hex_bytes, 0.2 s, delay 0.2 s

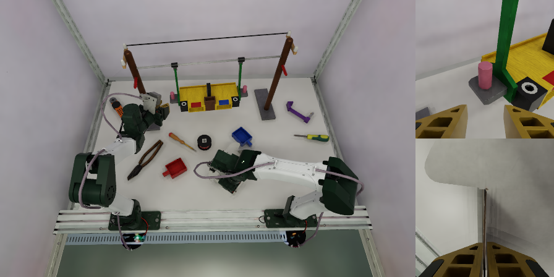R 68 868 299, -16 98 12, 61 0 79, 1. L -195 763 601, 48 22 85, 87 -1 -49, 29. Camera 950, -1 87 50, 100 1 0

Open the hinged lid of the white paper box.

7CE7FD78A80D9D6810FFF800800800800800800AD8
